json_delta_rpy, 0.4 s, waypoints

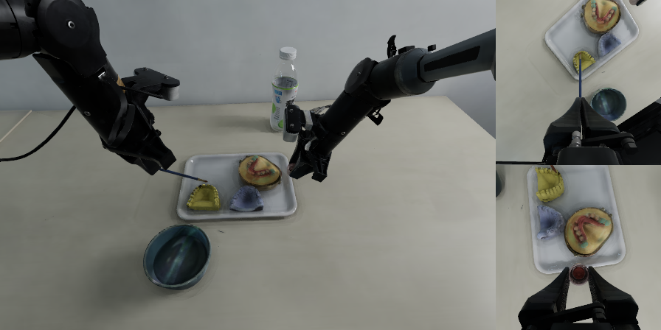R 382 -125 62, 6 44 -90, 99 -12 0, 30. L 284 134 181, 16 -11 -98, -63 -78 -2, 3. Camera -7 -18 464, 71 0 -71, -2 -100 -2

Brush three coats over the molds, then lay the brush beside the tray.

{"right": {"grip": 0.20}, "left": {"position": {"x": 6.0, "y": 4.8, "z": -10.8}, "rotation": {"roll": -0.3, "pitch": -0.1, "yaw": 0.9}, "grip": 0.00}}
